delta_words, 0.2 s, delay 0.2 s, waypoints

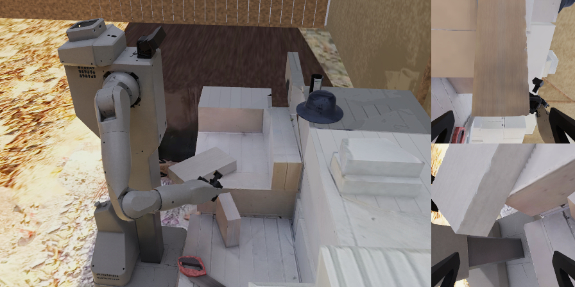R -60 1317 1502, -24 65 72, 78 57 -25, 90. L -302 1385 1761, 96 -3 -26, -2 -100 3, 90. Camera 1608, 0 56 83, 100 0 0

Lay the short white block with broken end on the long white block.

R right 60 up 40 near 10 tipnear 17 ccw 20 tipright 14 L right 2 cw 1 open 1
